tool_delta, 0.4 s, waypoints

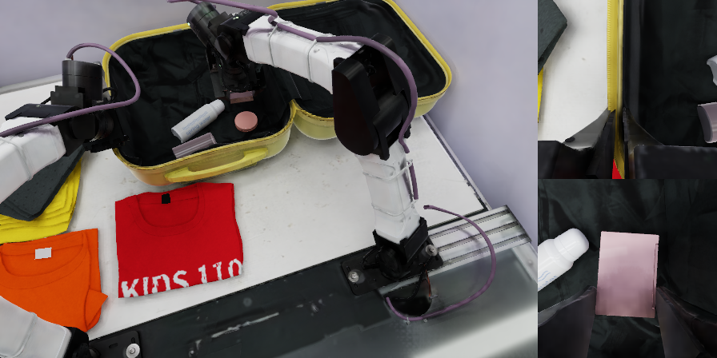R -69 601 573, -5 83 56, 98 -6 18, 52. L -331 601 439, -21 75 62, 95 1 32, 9. Camera 719, -1 87 49, 100 1 0

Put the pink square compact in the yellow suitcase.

R562480534509511494480 L500503500499500500491
